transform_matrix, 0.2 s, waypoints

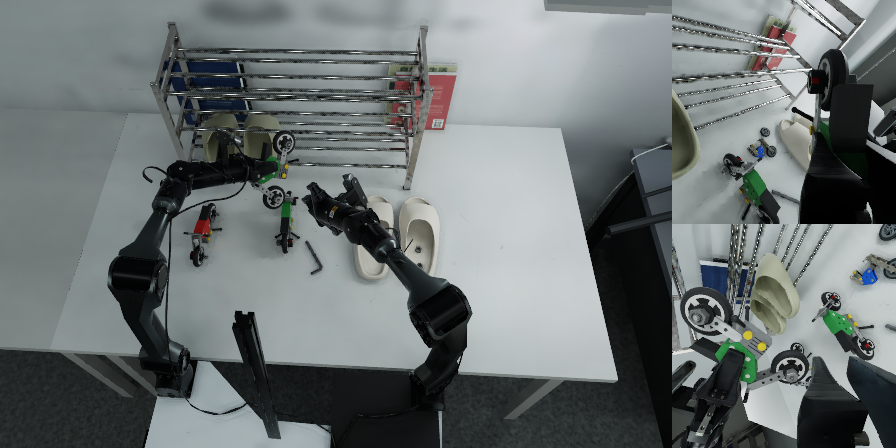R 363 -5 235, 57 56 -60, -41 -44 -80, 26. L 435 96 288, 47 -81 -35, -63 -58 52, 23. Camera -349 -123 1351, 51 4 -86, 6 -100 -1
right matrix: 0.716 -0.405 0.568 0.363 -0.697 -0.444 0.563 -0.005 0.024 -0.799 -0.601 0.235; gripper: 0.026
left matrix: 0.624 -0.627 0.467 0.435 0.024 -0.582 -0.813 0.096 0.781 0.518 -0.348 0.288; gripper: 0.023

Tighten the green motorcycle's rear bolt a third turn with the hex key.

right matrix: 0.763 -0.215 0.610 0.350 -0.606 -0.566 0.558 -0.007 0.226 -0.796 -0.562 0.214; gripper: 0.025
left matrix: 0.623 -0.628 0.467 0.435 0.023 -0.582 -0.813 0.096 0.782 0.517 -0.348 0.289; gripper: 0.000
